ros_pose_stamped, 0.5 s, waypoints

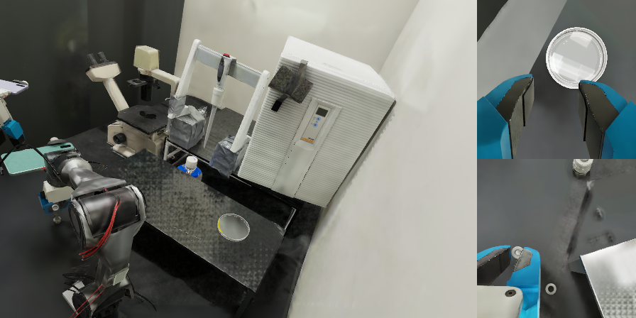R 153 57 71, 21 45 -87, 91 -41 0, 16. L 250 382 97, 27 13 -95, 39 -92 -1, 44. Camera -242 -525 782, 82 19 -54, 38 -88 27
right_pose: {position: {x: 0.1534, y: 0.0567, z: 0.0707}, orientation: {x: -0.812, y: -0.523, z: -0.217, w: 0.138}}
right_gripper: {position: 0.0164}
left_pose: {position: {x: 0.2501, y: 0.3825, z: 0.0969}, orientation: {x: -0.969, y: -0.194, z: -0.148, w: 0.035}}
left_gripper: {position: 0.0445}

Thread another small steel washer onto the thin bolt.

right_pose: {position: {x: 0.1522, y: 0.0538, z: 0.0673}, orientation: {x: -0.826, y: -0.530, z: -0.162, w: 0.103}}
right_gripper: {position: 0.0020}
left_pose: {position: {x: 0.2501, y: 0.3826, z: 0.0970}, orientation: {x: -0.969, y: -0.194, z: -0.148, w: 0.036}}
left_gripper: {position: 0.0439}
